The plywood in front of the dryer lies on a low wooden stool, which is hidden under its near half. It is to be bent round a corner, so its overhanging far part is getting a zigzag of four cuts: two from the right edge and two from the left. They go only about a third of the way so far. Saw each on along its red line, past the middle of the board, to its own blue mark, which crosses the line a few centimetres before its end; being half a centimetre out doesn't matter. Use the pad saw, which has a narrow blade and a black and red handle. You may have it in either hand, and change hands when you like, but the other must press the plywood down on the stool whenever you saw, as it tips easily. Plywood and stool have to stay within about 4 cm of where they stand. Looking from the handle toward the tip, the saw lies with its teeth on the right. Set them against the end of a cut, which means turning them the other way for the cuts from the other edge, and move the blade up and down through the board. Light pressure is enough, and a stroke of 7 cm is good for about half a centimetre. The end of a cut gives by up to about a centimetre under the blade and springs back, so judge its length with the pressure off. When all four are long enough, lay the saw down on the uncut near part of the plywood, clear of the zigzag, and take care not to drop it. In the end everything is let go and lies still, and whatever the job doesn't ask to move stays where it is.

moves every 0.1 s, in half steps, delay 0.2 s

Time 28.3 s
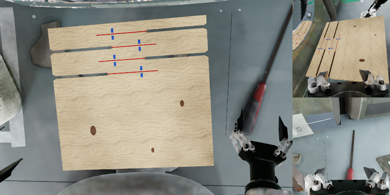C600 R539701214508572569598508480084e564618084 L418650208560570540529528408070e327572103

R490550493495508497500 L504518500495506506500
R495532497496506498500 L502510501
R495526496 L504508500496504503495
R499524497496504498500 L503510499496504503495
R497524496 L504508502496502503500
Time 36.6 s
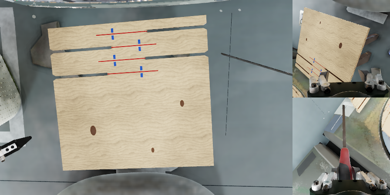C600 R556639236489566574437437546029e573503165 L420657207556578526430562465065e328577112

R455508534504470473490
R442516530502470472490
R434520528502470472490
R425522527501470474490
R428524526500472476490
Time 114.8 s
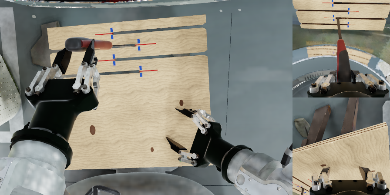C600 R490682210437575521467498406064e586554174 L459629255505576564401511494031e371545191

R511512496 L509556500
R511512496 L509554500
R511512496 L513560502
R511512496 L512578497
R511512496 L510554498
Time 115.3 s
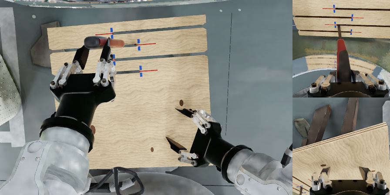C600 R490682210437575521467498406064e586554174 L461642255505576565401512494031e376550194

R511512496 L496476498
R511512496 L487408500
R511512496 L483372503
R511512496 L486376498
R511512496 L467386495
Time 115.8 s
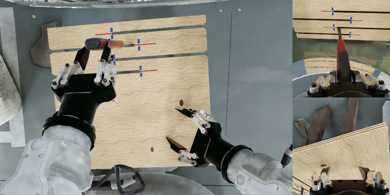C600 R490682210437575521467498406064e586554174 L460641255504577564401511493031e375549193

R511512496 L450394494
R511512496 L462438495
R511512496 L493478497
R511512496 L504502495
R511512496
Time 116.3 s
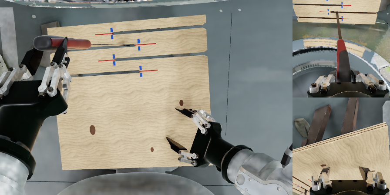C600 R490682210437575521467498406064e586554174 L452618254504576565401511493031e364538186

R511512496
R511512496
R511512496
R511512496
R511512496
R511512496 L513528500499500497490
R511512496 L528554502
R511512496 L530570501499498497490
R511512496 L524564505
R511512496 L518560504
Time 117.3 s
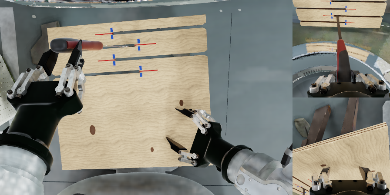C600 R490682210437575521467498406064e586554174 L456625254506576564401513494031e367541189

R511512496 L517558506
R511512496 L518560504
R511512496 L514566504
R511512496 L512570503
R511512496 L509574504
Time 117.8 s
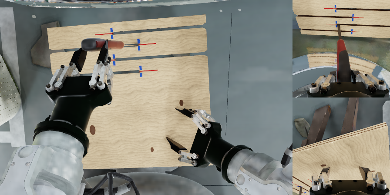C600 R490682210437575521467498406064e586554174 L462641254506576564401513494031e374549193

R511512496 L505550504
R511512496 L492474503
R511512496 L483406503
R511512496 L482370505
R511512496 L483374503
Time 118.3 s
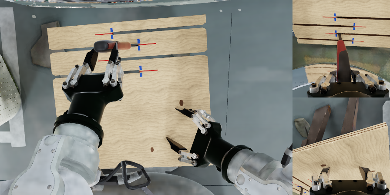C600 R490682210437575521467498406064e586554174 L462648254506577563401513493031e377553194

R511512496 L462384500
R511512496 L444390498
R511512496 L459436498
R511512496 L490474502
R511512496
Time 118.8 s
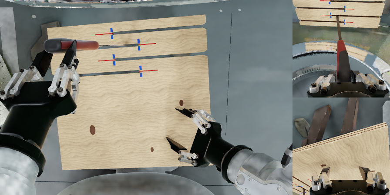C600 R490682210437575521467498406064e586554174 L453621254506577564401513493031e365539187

R511512496
R511512496
R511512496
R511512496
R511512496
R511512496 L495472502
R511512496 L488444501
R511512496 L485422504
R511512496 L484422501
R511512496 L487440500
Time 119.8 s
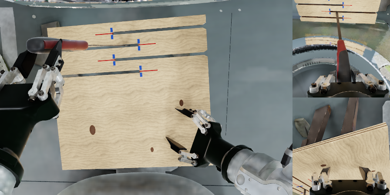C600 R490682210437575521467498406064e586554174 L451613254506577564401513493031e362535184

R505484498 L487464498497496496490e491466482
R503456499 L486482493492494494490e492468483
R508432502499502497500 L479498497490488489490
R514428502 L478516494486484487490
R517442501e522462464 L483520494488488488490
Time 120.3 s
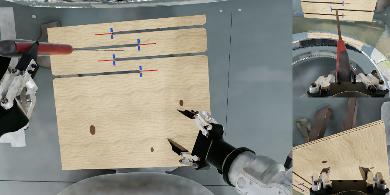C600 R491677210439577520467499406064e588550171 L448602253507579561402516490031e358528180

R533452500e525468457 L486516496488488488490
R549456499498500499500 L483520494487486485490e484502488
R561454502 L483522494485486484490e484502486
R536472504 L484514497491490491490
R536472504501502498500 L486514498493490492490
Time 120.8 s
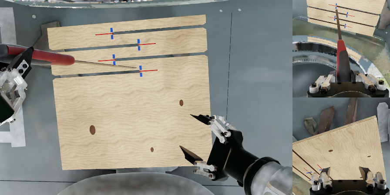C600 R499664210440577519467498406064e595542159 L444608250511585552406526477031e354531177

R547462500 L486520491488488488490
R557450507501502498500 L482524491484486486490
R536472504 L487512498491490491490
R533470505 L488512497491490491490
R547462500498500499500 L488516492488488488490
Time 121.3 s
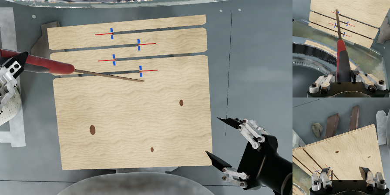C600 R510655211441579519467499405064e601541145 L441612248514588545411531466031e351533174

R557452507 L481522493485486484490
R556454509500504500500 L477528492483482481490
R553454510 L475532488479478479490
R531470510 L476538486477478478490
R508486511 L478538485479478479490
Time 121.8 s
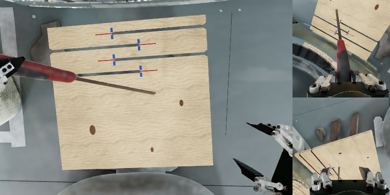C600 R522645211443580518468498405064e605549126 L437618245521591534421537451031e346538171

L480544482479478479490
L486546478477478478490
L489550473477478478490
L491552472477478478490
L495558464477478478490
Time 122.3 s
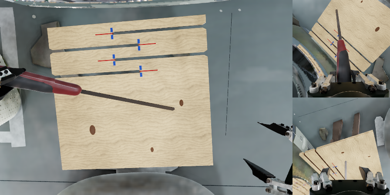C600 R525643212442579519466498406064e605554121 L433629240534592521440539430031e340546165

L497562463479478479490e482546472
L498540477486488487490e489534481
L500538476486488487490
L507544470484484482490
L499546469485488489490
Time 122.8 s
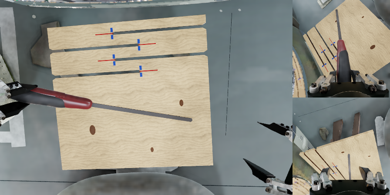C600 R525643212442579519466498406064e605554121 L433642232547588512459534416031e336555159

L501546470484488488490
L508548469482484483490
L499548469485486489490
L499546469486486487490
L505550465483484481490
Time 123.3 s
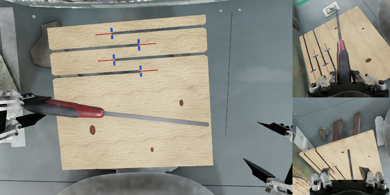C600 R525643212442579519466498406064e605554121 L435653224557582507474526407031e335560155

L499548469484488488490
L500548471484486488490e497532483
L506550468482482483490e497538479
L500546467484488486490
L499542473486488487490
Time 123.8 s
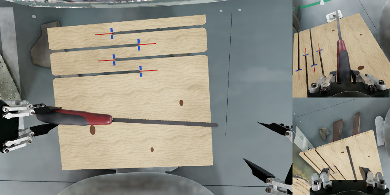C600 R525643212442579519466498406064e605554121 L436664217567574504489516402031e334566152

L505542476485484484490
L500544471485488489490
L500538480492494494490
L502532490495496496490
L503532488494496495490
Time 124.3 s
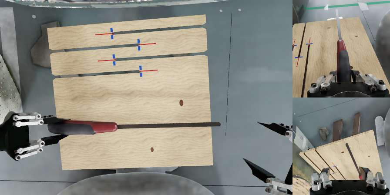C600 R525643212442579519466498406064e605554121 L437675210575566504501505400031e334572148

L500526491495496496490
L501522494
L502518496
L504516497
L501516498
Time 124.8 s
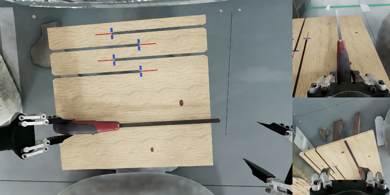C600 R525643212442579519466498406064e605554121 L437681208576564504503502400031e335575149

L499516497
L501514498
L502508496
L502504496
L502502496
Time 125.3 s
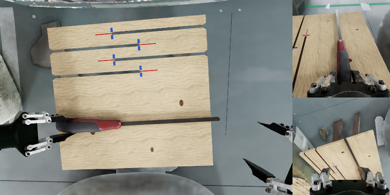C600 R525643212442579519466498406064e605554121 L437684209577564504504502400031e336577150

L502502496
L502502496
L502502496
L502502496
L502502496
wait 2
L499502497499500502527
L499502497499500502527
L499500497500500500525
L499498502500500500509
hold
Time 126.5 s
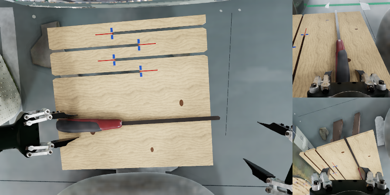C600 R525643212442579519466498406064e605554121 L437685208576564504503502400052e336577150

L498498504
L498498504
hold
L498474504
L498452504
L484426501
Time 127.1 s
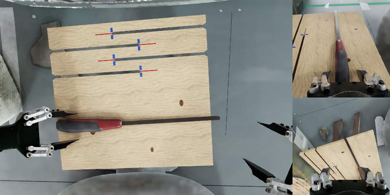C600 R525643212442579519466498406064e605554121 L437684208576565503503501400057e335576149

L471418495
L457414497501500498505
L457416497501500498505
L461430499502500501506
L470442499
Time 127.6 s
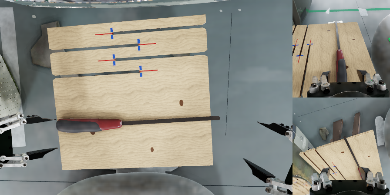C600 R525643212442579519466498406064e605554121 L430666207576564503503501400060e330568142

L486468498e493496477
L496490500e497506488
L502502496
hold
hold
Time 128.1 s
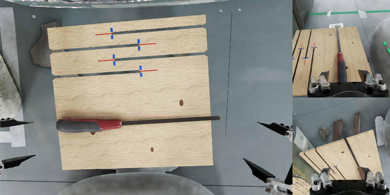C600 R525643212442579519466498406064e605554121 L425657207576565504504502400064e327564135

hold
hold
hold
hold
hold
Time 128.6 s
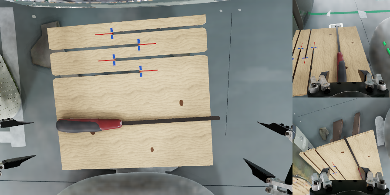C600 R525643212442579519466498406064e605554121 L425657207576565504503502400064e327564135

hold
hold
hold
hold
hold
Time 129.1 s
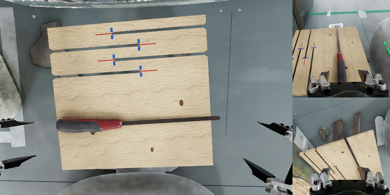C600 R525643212442579519466498406064e605554121 L425657207576565504503502400064e327564135

hold
hold
hold
hold
hold
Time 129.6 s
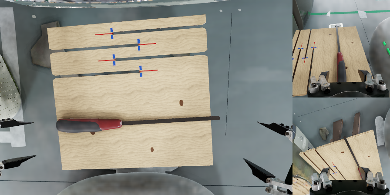C600 R525643212442579519466498406064e605554121 L425657207576565504503502400064e327564135

done
